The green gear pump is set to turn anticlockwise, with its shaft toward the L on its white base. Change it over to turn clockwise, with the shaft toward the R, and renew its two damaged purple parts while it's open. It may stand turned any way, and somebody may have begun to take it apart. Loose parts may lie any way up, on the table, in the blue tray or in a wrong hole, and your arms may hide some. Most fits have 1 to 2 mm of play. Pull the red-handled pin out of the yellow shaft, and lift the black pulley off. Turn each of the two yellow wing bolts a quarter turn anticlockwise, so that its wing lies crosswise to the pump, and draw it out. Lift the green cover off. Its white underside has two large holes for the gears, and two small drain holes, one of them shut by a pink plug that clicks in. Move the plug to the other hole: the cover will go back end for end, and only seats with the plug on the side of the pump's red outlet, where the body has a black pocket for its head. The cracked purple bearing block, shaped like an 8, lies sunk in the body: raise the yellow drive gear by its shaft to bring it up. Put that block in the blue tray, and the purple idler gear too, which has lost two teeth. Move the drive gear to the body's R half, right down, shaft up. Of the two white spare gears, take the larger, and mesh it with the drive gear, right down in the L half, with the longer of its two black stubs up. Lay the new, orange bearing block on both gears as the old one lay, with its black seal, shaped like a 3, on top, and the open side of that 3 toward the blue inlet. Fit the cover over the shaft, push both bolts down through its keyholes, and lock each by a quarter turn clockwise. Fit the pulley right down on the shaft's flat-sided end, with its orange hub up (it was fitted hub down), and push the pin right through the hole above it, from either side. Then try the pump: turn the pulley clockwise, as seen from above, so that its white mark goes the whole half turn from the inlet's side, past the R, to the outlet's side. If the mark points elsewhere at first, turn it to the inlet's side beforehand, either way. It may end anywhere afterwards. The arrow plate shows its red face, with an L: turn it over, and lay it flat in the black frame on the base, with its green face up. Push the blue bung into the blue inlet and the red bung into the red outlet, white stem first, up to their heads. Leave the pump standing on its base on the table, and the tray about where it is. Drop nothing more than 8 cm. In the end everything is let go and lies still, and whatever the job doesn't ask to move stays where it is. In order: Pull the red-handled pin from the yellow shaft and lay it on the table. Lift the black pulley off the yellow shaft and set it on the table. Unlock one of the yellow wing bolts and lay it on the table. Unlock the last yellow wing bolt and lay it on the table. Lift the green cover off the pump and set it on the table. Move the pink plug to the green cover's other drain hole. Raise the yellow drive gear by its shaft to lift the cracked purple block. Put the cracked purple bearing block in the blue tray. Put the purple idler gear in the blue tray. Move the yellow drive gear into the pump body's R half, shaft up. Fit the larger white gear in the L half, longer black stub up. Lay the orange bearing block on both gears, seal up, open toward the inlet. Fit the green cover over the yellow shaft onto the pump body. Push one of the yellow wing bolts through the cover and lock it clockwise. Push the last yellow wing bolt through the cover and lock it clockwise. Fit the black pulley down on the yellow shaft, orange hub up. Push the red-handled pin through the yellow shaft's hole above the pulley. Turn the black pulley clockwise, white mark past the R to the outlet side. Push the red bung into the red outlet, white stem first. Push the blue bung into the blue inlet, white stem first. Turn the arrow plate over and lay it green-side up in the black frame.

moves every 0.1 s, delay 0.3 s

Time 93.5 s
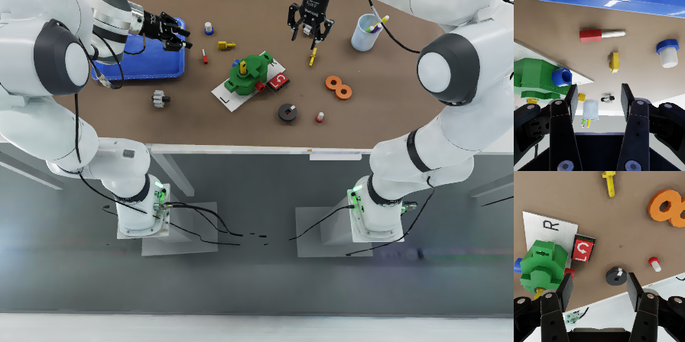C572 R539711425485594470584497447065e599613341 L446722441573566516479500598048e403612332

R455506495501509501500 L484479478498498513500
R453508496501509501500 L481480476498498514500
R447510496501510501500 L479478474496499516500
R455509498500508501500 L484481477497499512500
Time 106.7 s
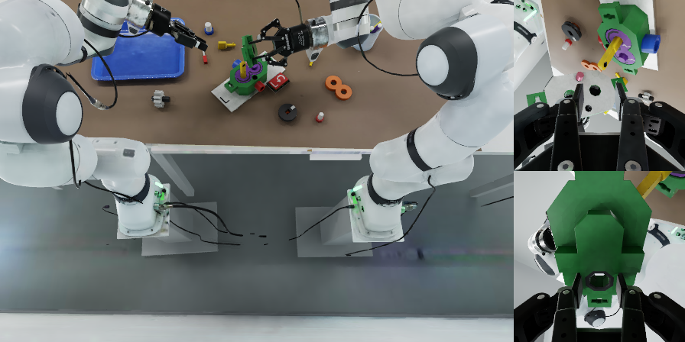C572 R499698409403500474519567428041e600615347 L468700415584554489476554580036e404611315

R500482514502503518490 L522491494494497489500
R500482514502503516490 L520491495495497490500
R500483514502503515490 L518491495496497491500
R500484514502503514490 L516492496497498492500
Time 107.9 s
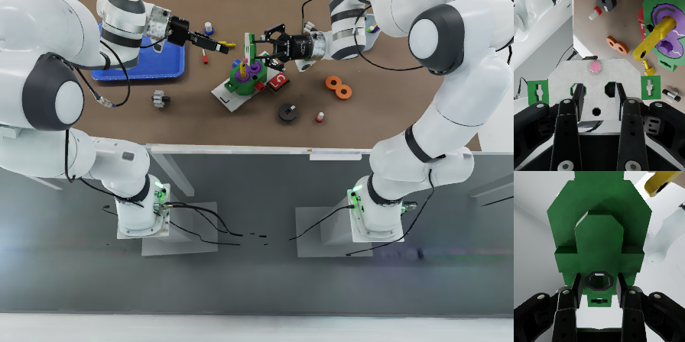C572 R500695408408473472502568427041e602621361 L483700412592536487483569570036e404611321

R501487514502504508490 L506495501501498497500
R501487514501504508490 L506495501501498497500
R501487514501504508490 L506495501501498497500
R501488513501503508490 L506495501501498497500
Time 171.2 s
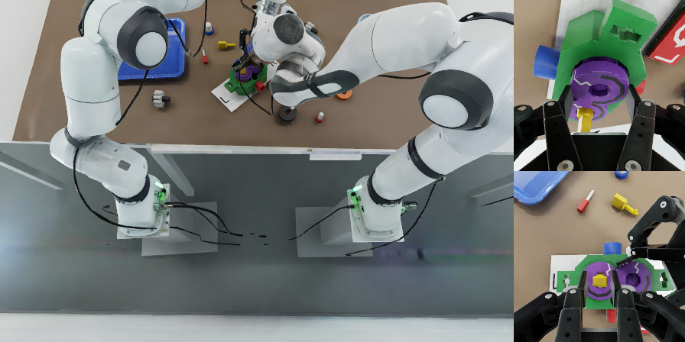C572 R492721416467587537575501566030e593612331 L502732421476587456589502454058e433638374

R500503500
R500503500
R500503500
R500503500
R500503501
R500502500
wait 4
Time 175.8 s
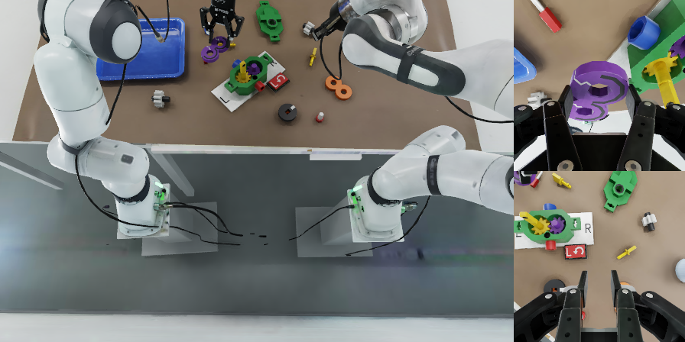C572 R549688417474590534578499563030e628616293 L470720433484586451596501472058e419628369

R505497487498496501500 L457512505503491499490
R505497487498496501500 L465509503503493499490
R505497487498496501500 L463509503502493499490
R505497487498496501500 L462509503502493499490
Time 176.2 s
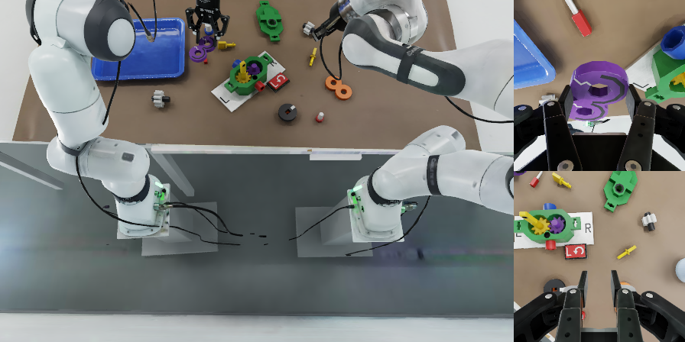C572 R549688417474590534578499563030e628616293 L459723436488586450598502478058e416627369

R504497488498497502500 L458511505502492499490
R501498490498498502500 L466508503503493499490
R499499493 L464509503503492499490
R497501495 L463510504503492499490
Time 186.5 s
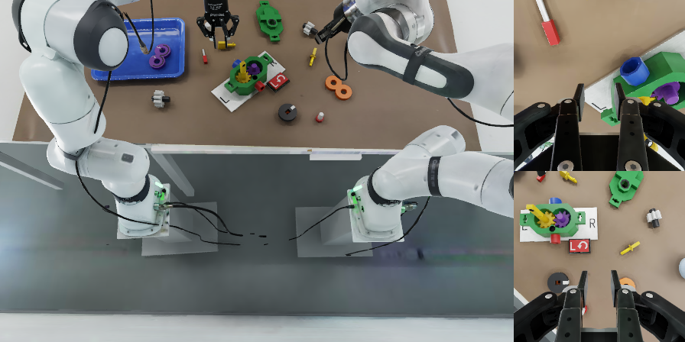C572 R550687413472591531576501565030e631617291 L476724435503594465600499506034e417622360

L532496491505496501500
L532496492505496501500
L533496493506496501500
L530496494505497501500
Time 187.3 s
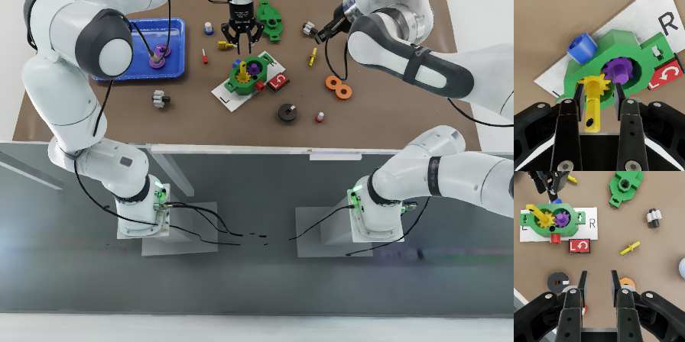C572 R550687413472591531576501565030e631617291 L496721427503595470600499508034e421621357

L511509502504497502500
L509510504504497502500
L505513504503498502500
L503516504503498502500
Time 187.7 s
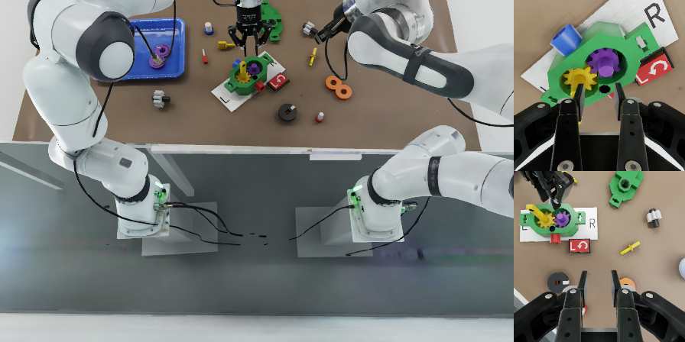C572 R550687413472591531576501565030e631617291 L501721425504596472600499509034e422621357

L502519505503498502500
L502518505503498502500
L502515505503498502500
L502513506503498502500
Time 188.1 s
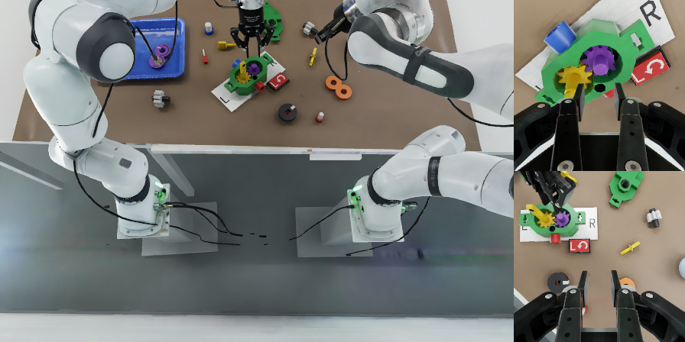C572 R550687413472591531576501565030e631617291 L502722424504596472600499509034e422621356

L502511506503498502500
L502510507503498502500
L502510507503498502500
L502510507503498502500
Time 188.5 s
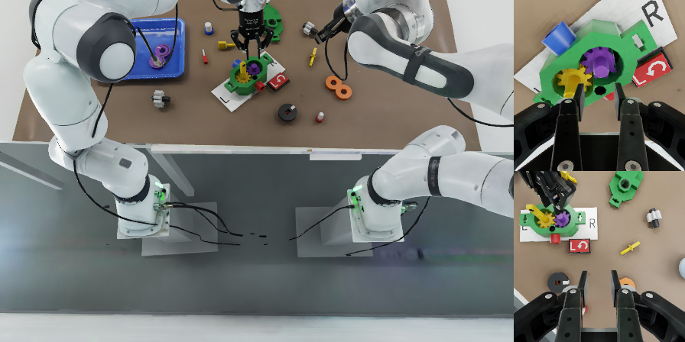C572 R550687413472591531576501565030e631617291 L502723424504596472600499509034e422621357

L502510506503498502500
L502510506503498502500
L501509505
L501508505
L500507505
L500507505
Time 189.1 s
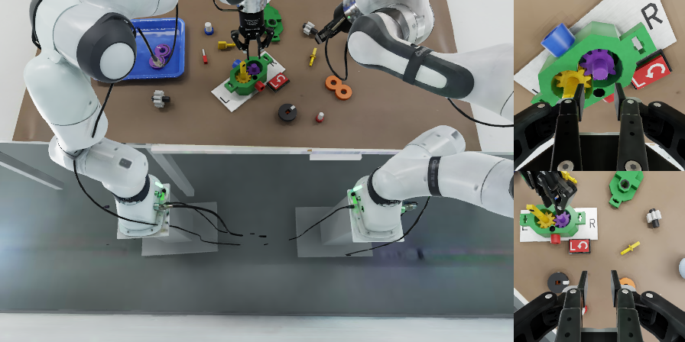C572 R550687413472591531576501565030e631617291 L502724424504596473599499510034e422622357

L500507505
L500507505
L500507505
L501506504
L501504502
L501502501
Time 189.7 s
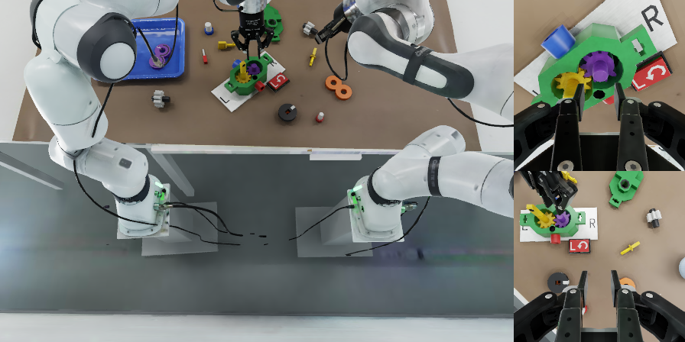C572 R550687413472591531576501565030e631617291 L502725425503597474599499511034e423622357

hold
hold
hold
L501504500
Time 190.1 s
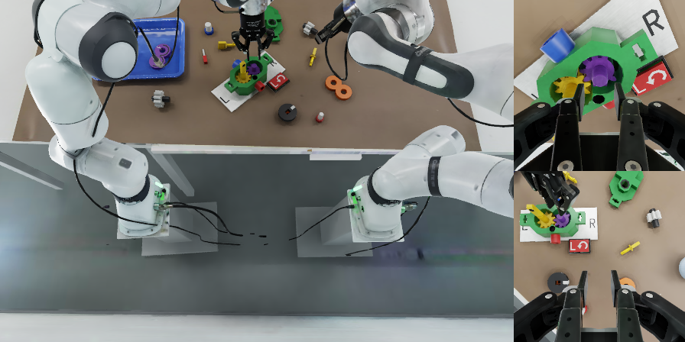C572 R550687413472591531576501565030e631617291 L502726425503597475599500511034e423622358

L501509498
L501516497
L501519495499499500500
L501519495
L500515496
L500512497
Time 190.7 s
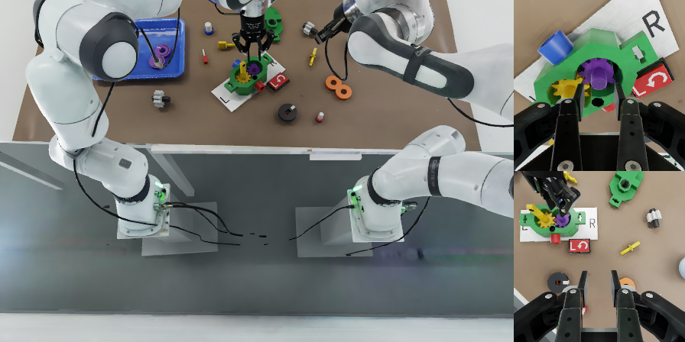C572 R550687413472591531576501565030e631617291 L503728425503597475599500511034e423622358

L500510497
L500509497
L500507497
L500507497
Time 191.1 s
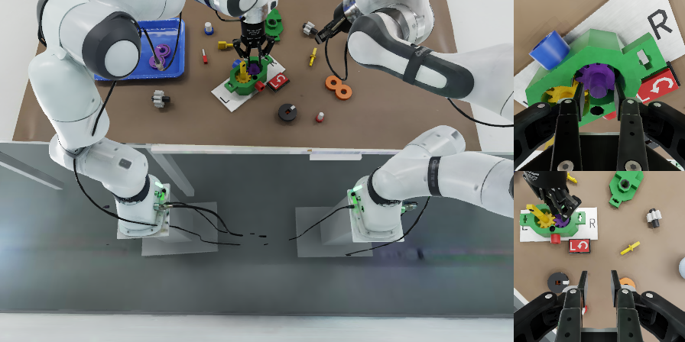C572 R550687413472591531576501565030e631617291 L503733424503597474599500512034e424623359

L499508498
L499506498
L499504499
L499502499
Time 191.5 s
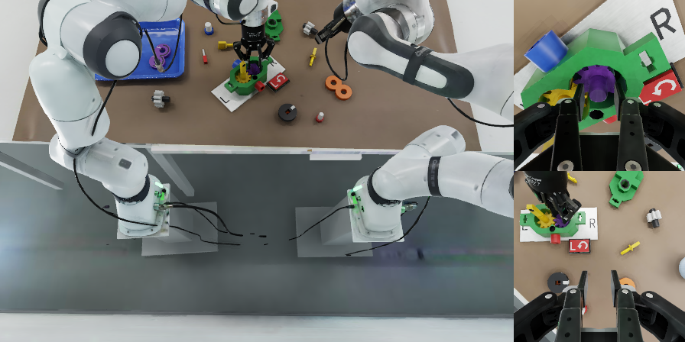C572 R550687413472591531576501565030e631617291 L503735423503597474599500512034e424624360

hold
hold
L500501500500500500466
L500501500500500500466
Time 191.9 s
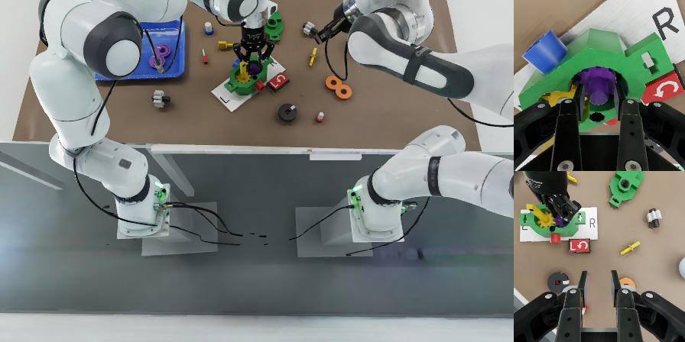C572 R550687413472591531576501565030e631617291 L503736423503597474599500512034e424624360

L500501500500500500468
L500501500500500500480
L500501500500500500480
L500501500500500500480
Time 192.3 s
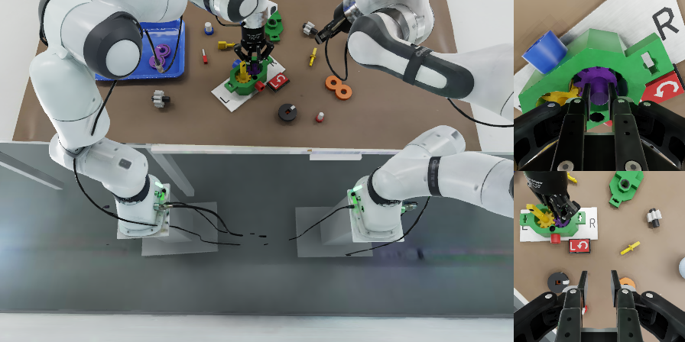C572 R550687413472591531576501565030e631617291 L503736423503597474599500512020e424624360

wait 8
L500498500
L500496500
L500492500
L500487500
L500476500
L500464500
L500444500
L499427500
L492413500
L491430499
L484429498
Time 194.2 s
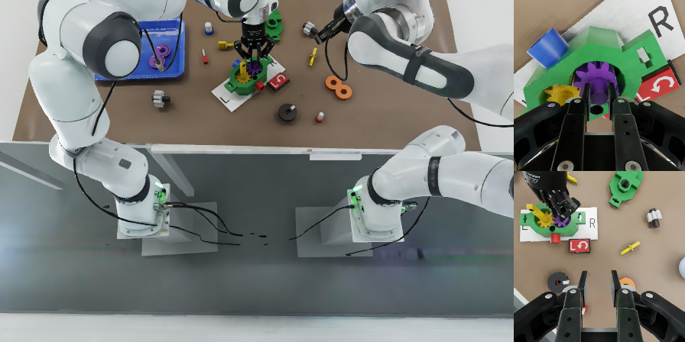C572 R550687413472591531576501565030e631617291 L503729423502597474599501511020e423622358

L465440500
L449443504497499499490
L441453506497500498490
L442462504497501497490
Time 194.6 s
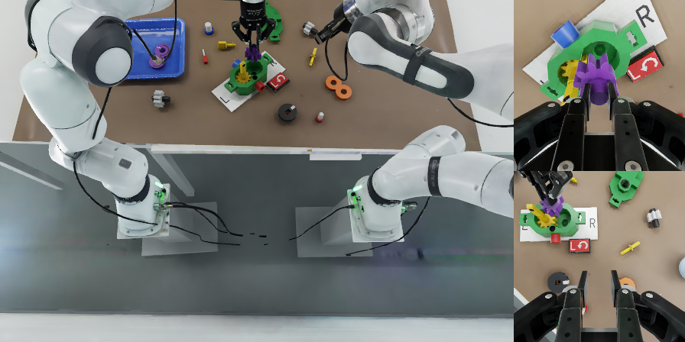C572 R550687413472591531576501565030e631617291 L501711425501597477599502512020e421619353

L446470501497502496490
L461478494497502496490
L462482492497502496490
L460483492497503496490
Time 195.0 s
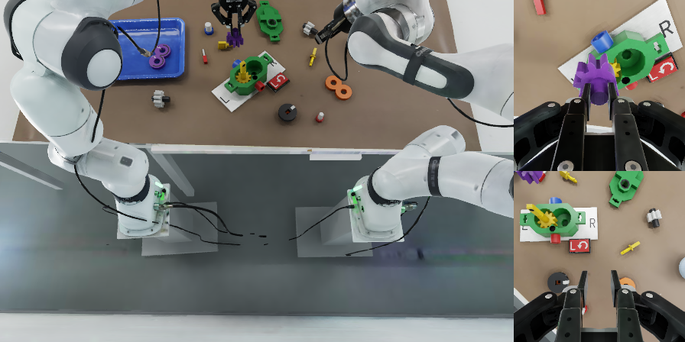C572 R550687413472591531576501565030e631617291 L486702431500597477599503514020e417617349

L454482494497503497490
L461483493497502496490
L459483493498502496490
L458484493498502496490
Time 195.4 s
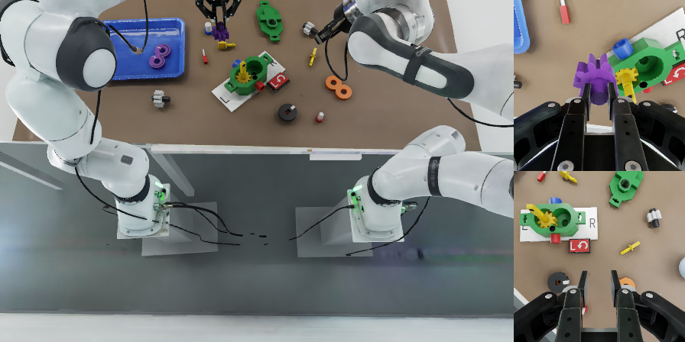C572 R550687413472591531576501565030e631617291 L475699434500597477599503513020e414616347

L453484494498503496490
L461485492498503497490
L460486492498503497490
L458486493498503497490
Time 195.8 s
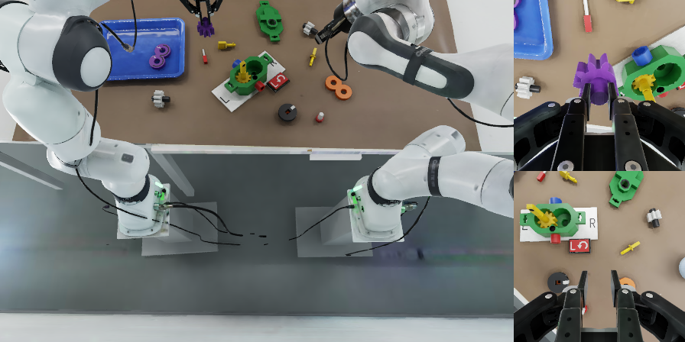C572 R550687413472591531576501565030e631617291 L462698437501597476599503514020e412615345

L453487495498503497490
L460487493499503498490
L458488494499503498490
L457489494499503498490
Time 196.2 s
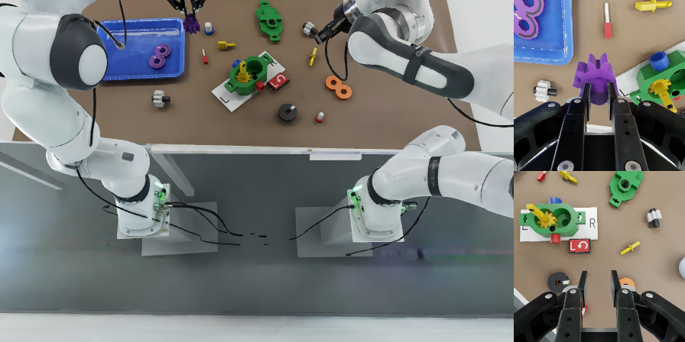C572 R550687413472591531576501565030e631617291 L451697440502597475599502514020e410614344

L451489495499504499490
L459489493499503499490
L458489494499503499490
L457490494499504499490
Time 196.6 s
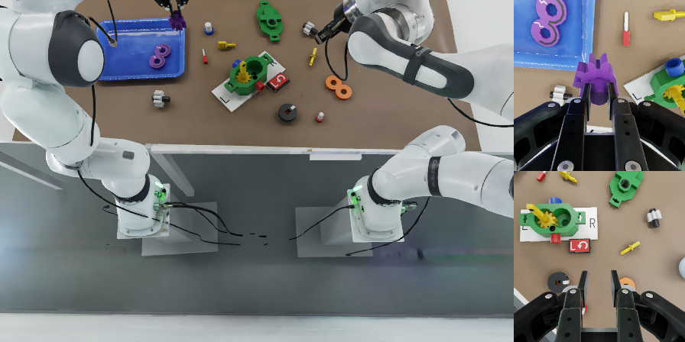C572 R550687413472591531576501565030e631617291 L441697442503597475599501514020e408614344

L452491495499504499490
L461491494499504498490
L460493495499503498490
L459496496499503498490
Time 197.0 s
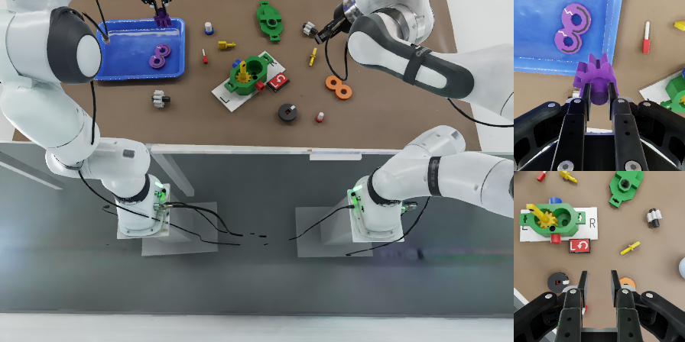C572 R550687413472591531576501565030e631617291 L427698445502597475599502514020e406614344

L454498498499504499490
L463497498499504499490
L463501501499503498490
L462505504499503498490
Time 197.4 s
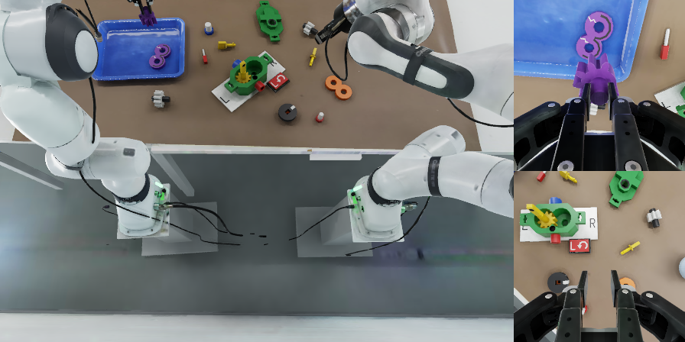C572 R550687413472591531576501565030e631617291 L415698446502597475599501514020e404614345

L457509506499504498490
L465508506499504498490
L468514506500503498490
L471520506500503498490
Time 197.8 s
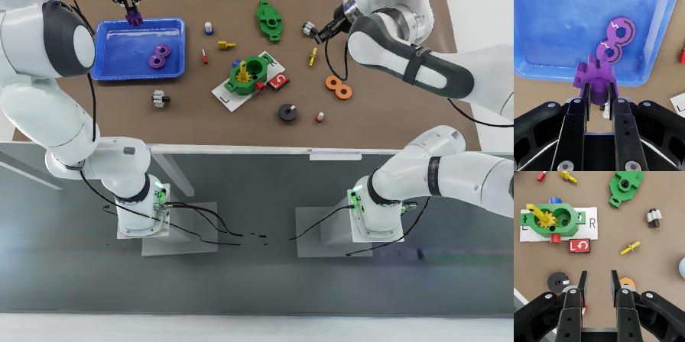C572 R550687413472591531576501565030e631617291 L406700447502597475599502514020e403615346

L470526506500503498490
L476521503499503498490
L483526500499503498490
L489531499500504498490
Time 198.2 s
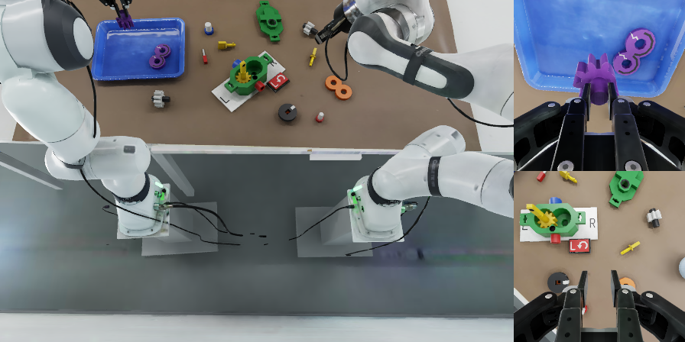C572 R550687413472591531576501565030e631617291 L395707450502597475599502514020e401616350

L493537498500504498490
L494528496500503498490
L494527496500503498490
L494523497500503499490
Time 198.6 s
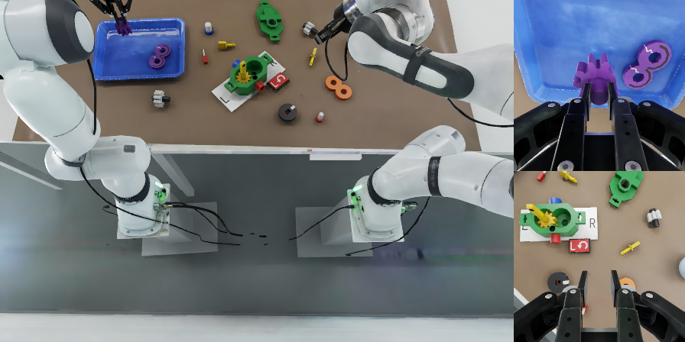C572 R550687413472591531576501565030e631617291 L392718452502597475599501513020e400617354

L494521497500503499490
L495519497500503498490
L495516497500503498490
L495513497500503498490
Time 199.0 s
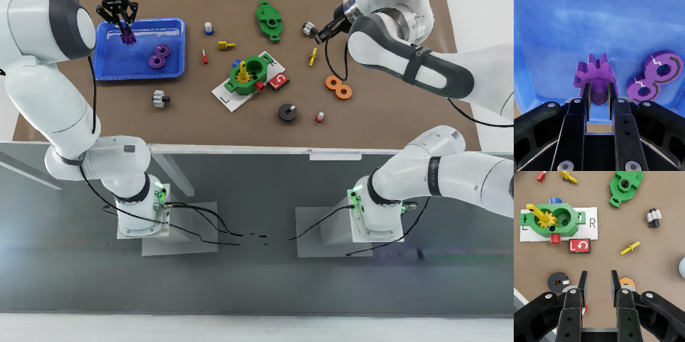C572 R550687413472591531576501565030e631617291 L392728451502597475599502513020e400619356

L495507497500503498490
L495504498500503498490
L495503498500502498490
L495501498500502498490
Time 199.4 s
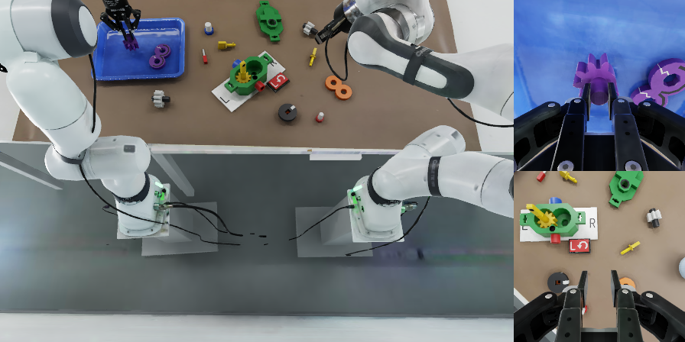C572 R550687413472591531576501565030e631617291 L392734451502597474599502513020e400620358

L495502498500502498490
L495503498500502498490
L495502498500502498490
L495502498500502498490
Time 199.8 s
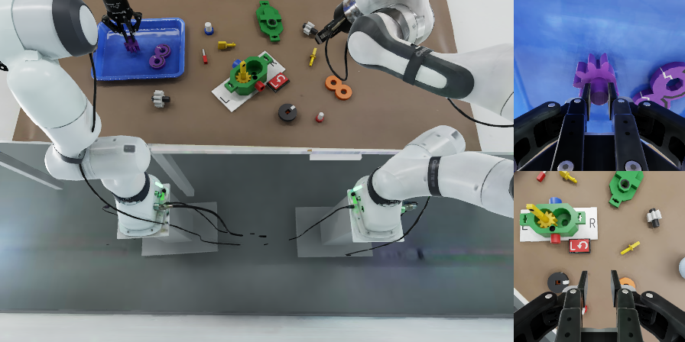C572 R550687413472591531576501565030e631617291 L392736451502597474599502513020e400620359

L495501498500502498490
L495501498500502498490
L495501498500502498490
L495501498500502498490
L495501498
L496501498
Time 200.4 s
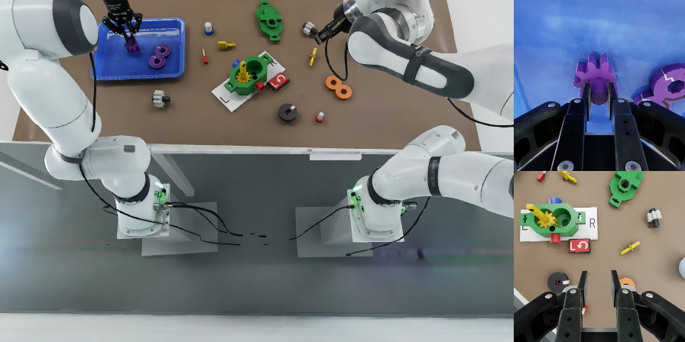C572 R550687413472591531576501565030e631617291 L392737451502597474599502512020e399620360

L497501498
L498501498
L499501498
L500501498
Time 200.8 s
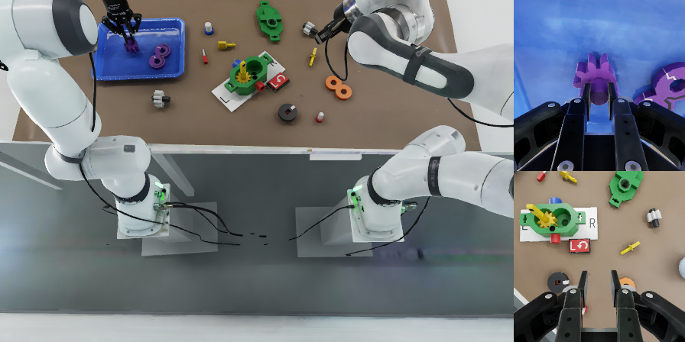C572 R550687413472591531576501565030e631617291 L391737451502597474599501511020e399620360

L500501498
L501501498
L501501498
L501501498
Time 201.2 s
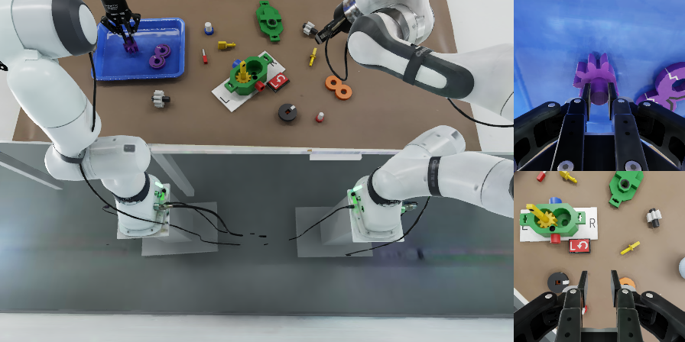C572 R550687413472591531576501565030e631617291 L390737451502597474599500511020e399620360

L501501498
L501501498
L501501498
L501501498500500500538
L501501498500500500538
L501501498500500500538
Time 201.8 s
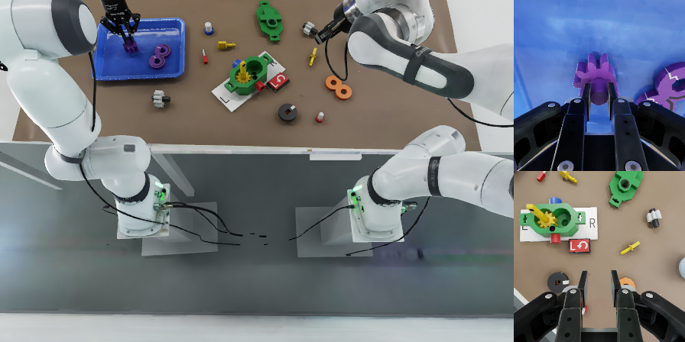C572 R550687413472591531576501565030e631617291 L390737451503597474599500511020e399620360

L502499500500501500526
L504495503501501500513
L505493504
L505494504
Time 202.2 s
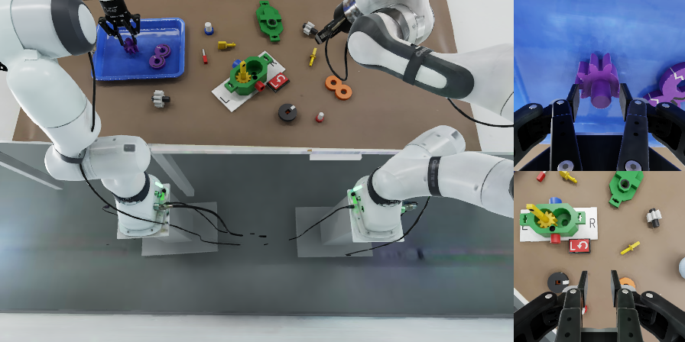C572 R550687413472591531576501565030e631617291 L389739450503596474599500511058e399620360

L505494503
L505494503
L505494503
L505493503
L505493503
L505494503
L505493503
L505493503
L505494503
L505493503
L505493503
L505494503
L505494503
L505494503
L505494503
L505494503
L504494503
L504494502
L502495501
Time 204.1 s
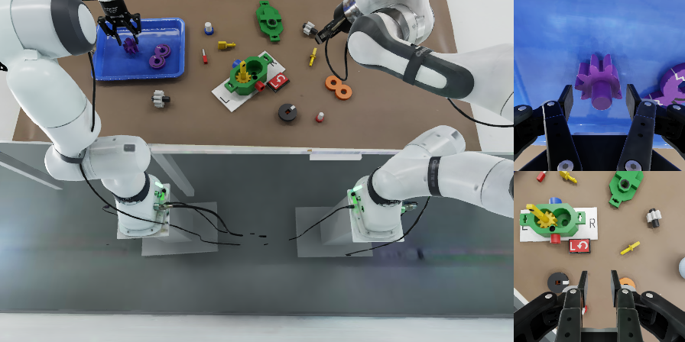C572 R550687413472591531576501565030e631617291 L389739450503597474599500511058e399620360

L502496499
L501497498
L501497498
L501497498
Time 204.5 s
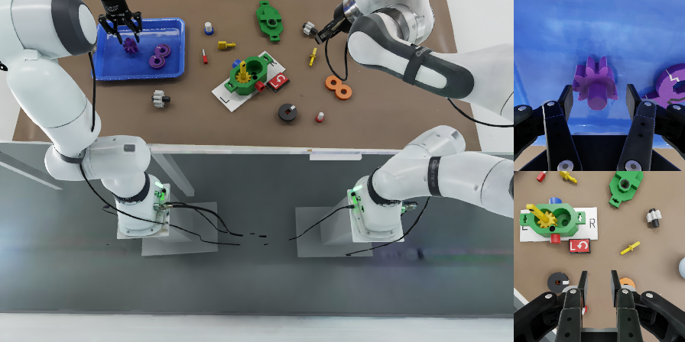C572 R550687413472591531576501565030e631617291 L390738451503597475599500510058e399620360

L501497498
L501497497
L501497497
L501497497
L501497497
L500497497
R495502500500500499512 L500493498
R490504500499500499512 L500489499
R477508500497500497512 L500480502
R465513502494500495500 L499472504
R454516504492500493500 L499465503
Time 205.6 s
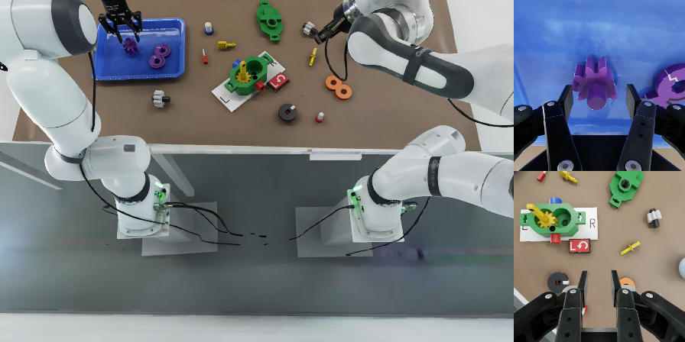C572 R550687413472591531575501566040e630617291 L390737451503597475599500510058e399620359

R447517508490500492500 L499461500
R443517509489500492500 L500459498
R442518509488500492500 L500460488
R442517508488499492500 L501461479
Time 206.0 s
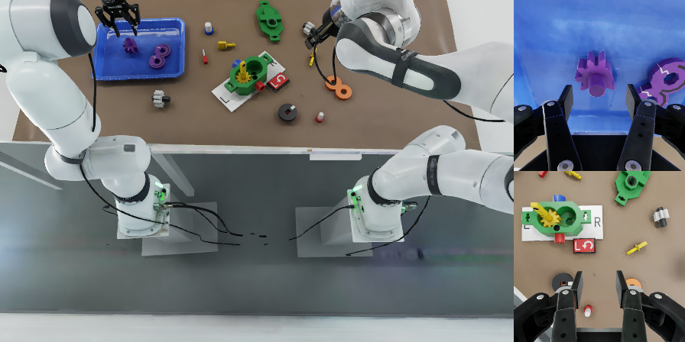C572 R541690412477593528576499565042e625615296 L390728453503597475600500510058e399619357

R443517507488499492500 L502462472
R456512506490500493500 L501472476
R456512506491500493500 L501477475
R455513505491500492500 L501481475
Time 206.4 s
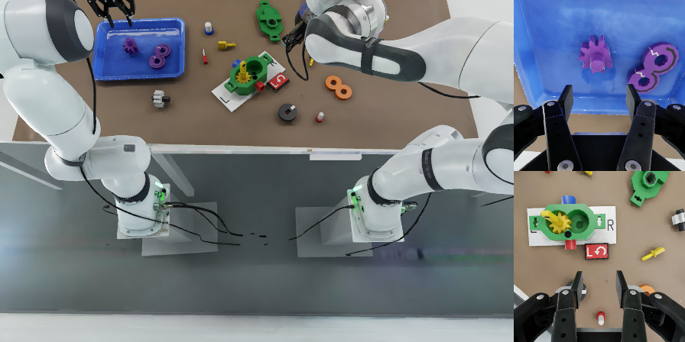C572 R527695413483596520576500565042e614610308 L391716450503597475600500510058e400617352

R450514504490500492500 L501482474
R458512504492500493500 L500487479
R456514505491499493500 L500490483
R456515505491500492500 L499494486
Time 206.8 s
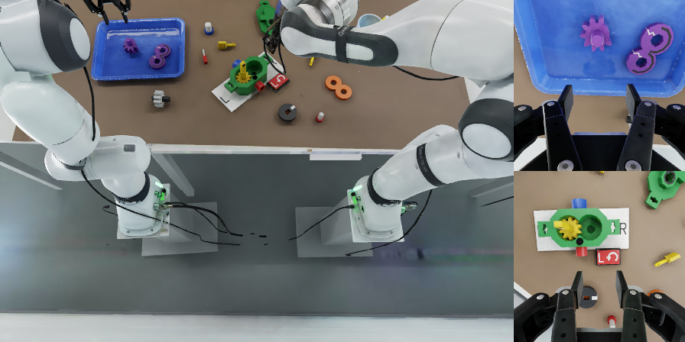C572 R516698413488598514576500565042e606609319 L391708445503597475600500510058e401615345

R455515504491500492500 L499496487
R459514504492500493500 L499497489
R464516504493499494500 L499499490
R471517504494499494500 L499500491
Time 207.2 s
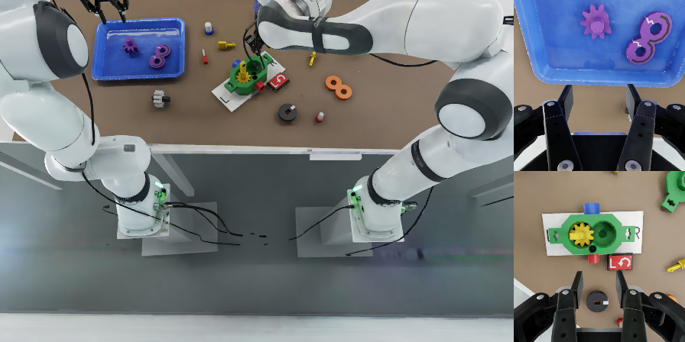C572 R506701414493599508576500565042e597611328 L391705442503597475600500510058e401613342

R477517503495500495500 L499501492
R480515502495500495500 L499501493
R483513501496500495500 L498501493
R485511500496500496500 L498500494
